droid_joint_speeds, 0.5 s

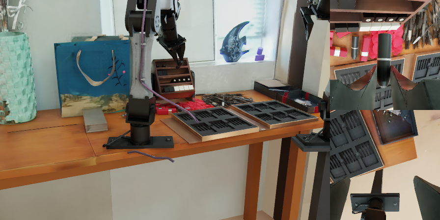R joints -12 85 110 -87 -6 -9, 273 -354 304, 48 0 -87, -2 -100 -1, 87. L joints -18 96 94 -60 1 -45, 361 164 203, 45 -17 -88, 37 -86 35, 17. Camera -1015 268 444, 95 -3 -31, -4 -100 0

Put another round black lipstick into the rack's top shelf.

[0.00, 0.00, 0.00, 0.00, 0.00, 0.00, 0.00, 0.03, 0.26, 0.38, -0.23, -0.07, -0.31, 0.97]
